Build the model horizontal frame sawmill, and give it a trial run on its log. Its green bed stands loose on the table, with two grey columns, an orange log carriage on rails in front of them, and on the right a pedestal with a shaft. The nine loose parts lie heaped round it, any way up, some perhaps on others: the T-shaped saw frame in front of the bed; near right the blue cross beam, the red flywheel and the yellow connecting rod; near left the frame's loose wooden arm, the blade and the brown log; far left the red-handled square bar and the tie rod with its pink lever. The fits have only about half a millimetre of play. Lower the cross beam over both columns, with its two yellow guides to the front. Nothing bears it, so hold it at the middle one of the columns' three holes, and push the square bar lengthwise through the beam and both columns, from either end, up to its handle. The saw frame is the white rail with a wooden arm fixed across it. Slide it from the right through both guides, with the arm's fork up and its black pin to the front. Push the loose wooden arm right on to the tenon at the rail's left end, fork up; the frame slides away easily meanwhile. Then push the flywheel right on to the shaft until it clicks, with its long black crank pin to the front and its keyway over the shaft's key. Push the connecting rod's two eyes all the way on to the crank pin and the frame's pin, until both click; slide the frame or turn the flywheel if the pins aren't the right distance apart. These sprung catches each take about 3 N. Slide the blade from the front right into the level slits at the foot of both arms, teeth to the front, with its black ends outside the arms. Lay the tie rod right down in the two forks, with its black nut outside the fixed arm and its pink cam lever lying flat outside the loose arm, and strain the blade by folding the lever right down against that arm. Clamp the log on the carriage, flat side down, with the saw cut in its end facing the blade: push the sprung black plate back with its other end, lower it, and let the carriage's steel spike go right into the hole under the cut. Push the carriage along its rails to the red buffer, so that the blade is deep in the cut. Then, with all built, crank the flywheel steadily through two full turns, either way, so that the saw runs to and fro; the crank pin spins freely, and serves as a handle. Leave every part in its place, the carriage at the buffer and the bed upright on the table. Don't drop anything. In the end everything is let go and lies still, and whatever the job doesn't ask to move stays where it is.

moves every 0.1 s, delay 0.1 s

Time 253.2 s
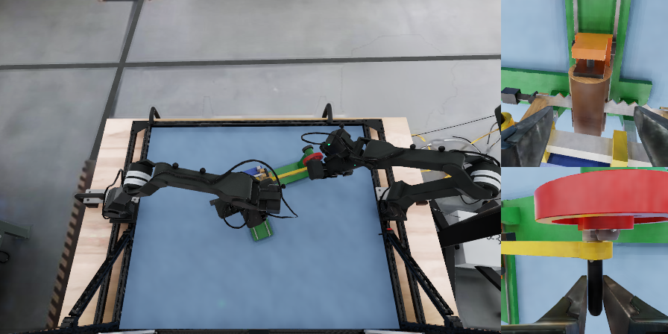C564 R556737355447584508582549528010 L500729332509594532407519469057

hold
hold
R500499500500500500521
R500500500500500500521
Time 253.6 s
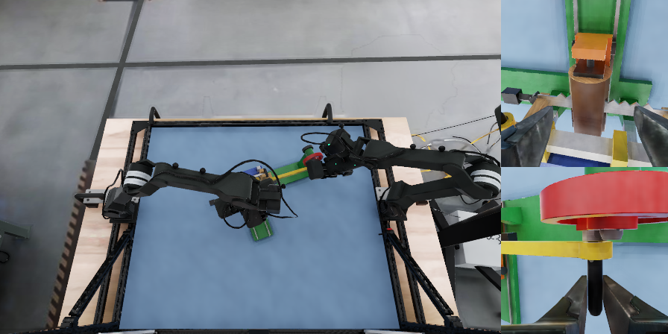C564 R556737355447584509582549528015 L500729332509594532407519469057

R500500500500500500515
hold
hold
hold
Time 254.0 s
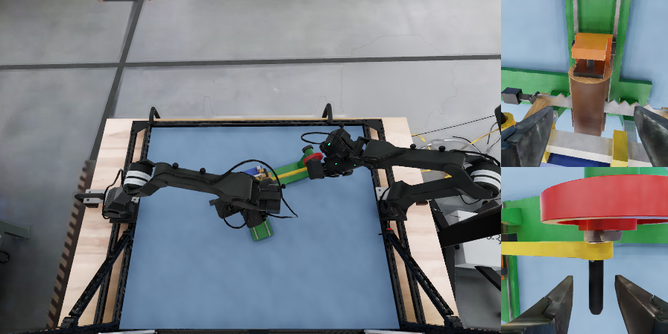C564 R556737355447584509582549528029 L500729332509594532407519469057

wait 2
R500499500
R504495499
R507490498
R513482498
R516475497
R516474497
